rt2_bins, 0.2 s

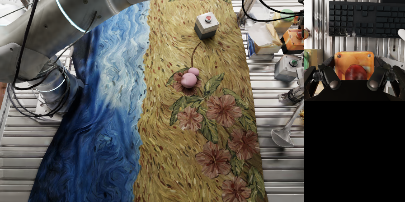R 942 201 114, 34 1 -94, 3 -100 0, 77. Camera 366 -352 842, -2 37 -93, 100 1 -2

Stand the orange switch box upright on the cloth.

0 126 128 138 128 128 128 155
